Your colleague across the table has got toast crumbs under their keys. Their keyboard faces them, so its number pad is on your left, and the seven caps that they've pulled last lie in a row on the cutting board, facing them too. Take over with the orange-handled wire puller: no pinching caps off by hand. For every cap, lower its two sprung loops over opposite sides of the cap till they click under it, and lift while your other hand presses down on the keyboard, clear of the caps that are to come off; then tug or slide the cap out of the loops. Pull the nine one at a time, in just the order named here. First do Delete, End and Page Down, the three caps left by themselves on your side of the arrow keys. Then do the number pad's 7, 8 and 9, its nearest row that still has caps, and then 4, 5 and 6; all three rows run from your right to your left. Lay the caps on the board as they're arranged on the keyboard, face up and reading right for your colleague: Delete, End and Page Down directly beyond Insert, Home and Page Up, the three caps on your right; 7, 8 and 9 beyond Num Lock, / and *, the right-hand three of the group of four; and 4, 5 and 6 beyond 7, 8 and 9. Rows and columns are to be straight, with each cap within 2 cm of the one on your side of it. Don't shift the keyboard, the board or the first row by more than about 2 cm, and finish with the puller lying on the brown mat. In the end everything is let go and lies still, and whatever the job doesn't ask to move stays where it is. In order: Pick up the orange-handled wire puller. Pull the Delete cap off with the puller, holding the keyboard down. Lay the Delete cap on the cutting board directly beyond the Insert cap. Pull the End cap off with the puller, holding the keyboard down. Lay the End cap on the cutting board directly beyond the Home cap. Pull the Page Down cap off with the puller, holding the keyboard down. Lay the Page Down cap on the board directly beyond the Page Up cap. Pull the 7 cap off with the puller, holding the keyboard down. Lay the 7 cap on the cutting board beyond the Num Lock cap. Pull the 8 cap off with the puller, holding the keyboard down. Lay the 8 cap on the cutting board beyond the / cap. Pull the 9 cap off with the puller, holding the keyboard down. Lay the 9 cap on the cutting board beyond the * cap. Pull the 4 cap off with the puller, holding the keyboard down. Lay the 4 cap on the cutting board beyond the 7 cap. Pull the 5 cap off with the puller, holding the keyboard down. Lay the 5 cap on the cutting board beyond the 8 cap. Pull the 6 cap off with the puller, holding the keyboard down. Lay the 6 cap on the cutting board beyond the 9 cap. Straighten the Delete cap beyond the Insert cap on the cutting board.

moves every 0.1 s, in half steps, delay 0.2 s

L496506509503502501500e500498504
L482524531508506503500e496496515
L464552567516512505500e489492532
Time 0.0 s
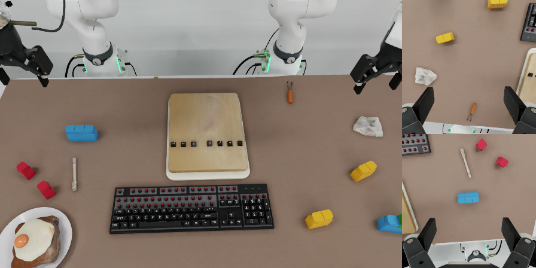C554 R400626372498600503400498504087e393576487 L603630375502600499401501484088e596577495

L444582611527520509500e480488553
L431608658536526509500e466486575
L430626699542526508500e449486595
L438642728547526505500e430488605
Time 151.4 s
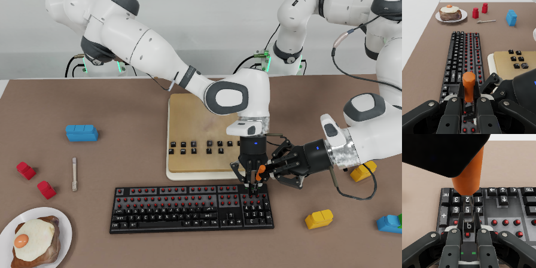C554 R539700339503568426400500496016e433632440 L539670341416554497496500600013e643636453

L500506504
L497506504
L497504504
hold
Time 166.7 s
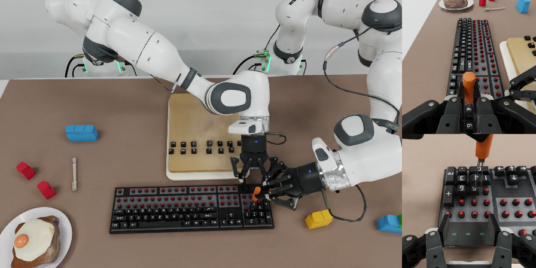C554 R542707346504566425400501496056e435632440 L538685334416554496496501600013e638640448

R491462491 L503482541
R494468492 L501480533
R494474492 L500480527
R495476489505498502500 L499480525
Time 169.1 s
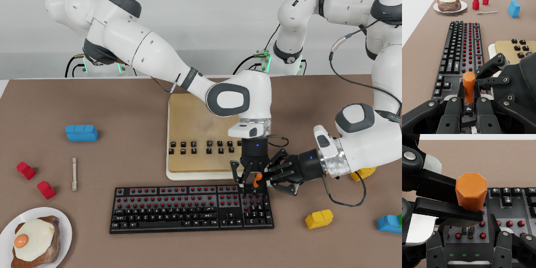C554 R541701339504568427400500495056e434633440 L539683342415553497496499600013e644638453

R497500504 L500500496
R497500504 L500500496
R496498502
R496498502
R496496500
R496496500
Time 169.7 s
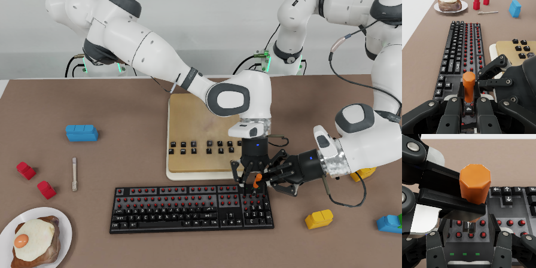C554 R541701339504568427400500495056e434633440 L538682341415553496496500600013e644639452

R496496502
hold
hold
hold
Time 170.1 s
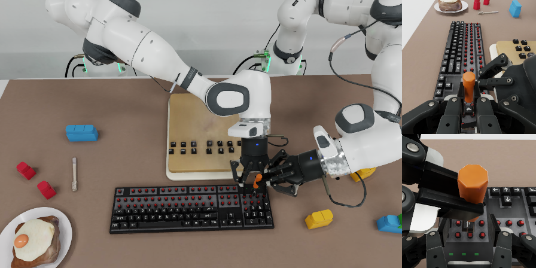C554 R540701339504568426400500495056e434633440 L539683341415553496495500600013e644639452

R497500499500502500460
R495500498500502500460
R495500498500502500460
R497498499499500498471
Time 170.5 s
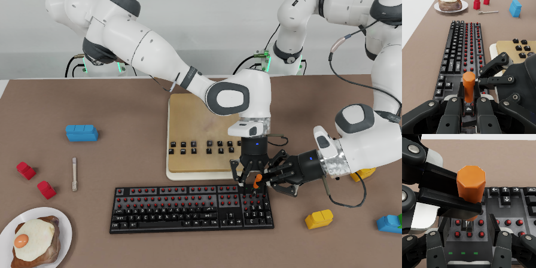C554 R540701339503568427400499495032e434632440 L539683341415553496495499600013e644639452

R497498499499500498486
R500500500499500498495
R499500498499500498495 L503494501
R501500497499500498495 L503488501
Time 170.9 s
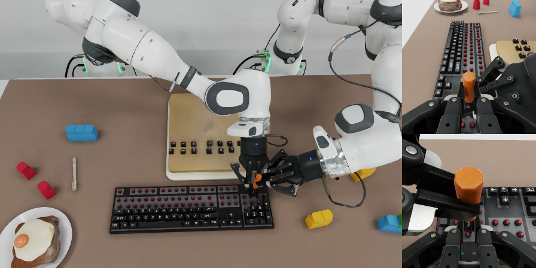C554 R540701339503568427400499495016e434632440 L538683341415553497496499600013e644639452

R501500497 L502470499
L502456499
L502454499
R500506500 L501450502
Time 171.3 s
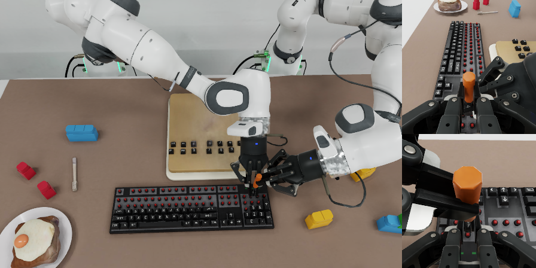C554 R540699339503567426400500496016e434632440 L539681341415553497496499600013e644638452

R501514502 L501448502
R499518503 L501446502
R499520503 L501444502
R501518502 L500450504
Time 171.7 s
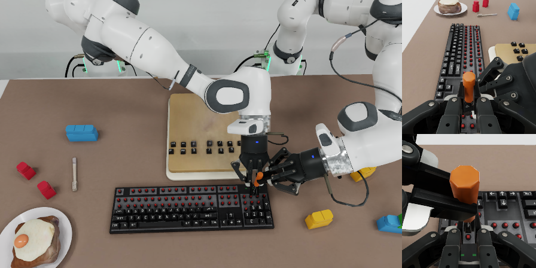C554 R540698339503567426400500496016e433631440 L539678341415553497496499600013e644638452

R505506497 L503468505
R510498497 L504476507
R509496496 L504476507
R509496496 L504480507
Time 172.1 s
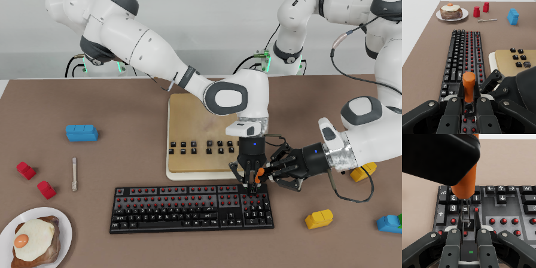C554 R539701340503568426400499496016e433631440 L538673340415552496496500600013e643636453

R506496495 L504482507
R506496495 L504486507
R506498495 L504488507
R505498497 L504490507
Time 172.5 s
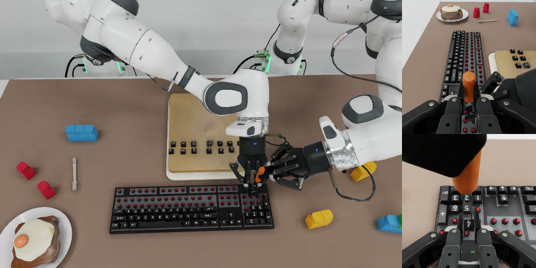C554 R539701340503568426400500495016e433631440 L538671340415553496496500600013e643635453

R505500497 L504492507
R504502500 L503496505
R504502500 L503500505
L502504504
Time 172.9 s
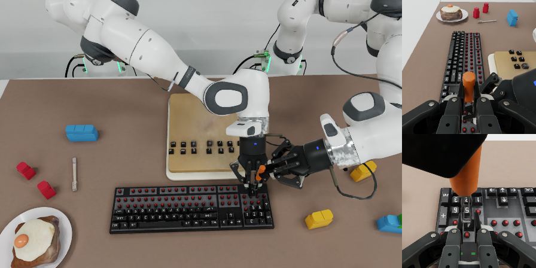C554 R539701339504568426400500496016e433632440 L539669341415553497496500600013e643634453

L499508503
L499508503
L497504504
L497502504
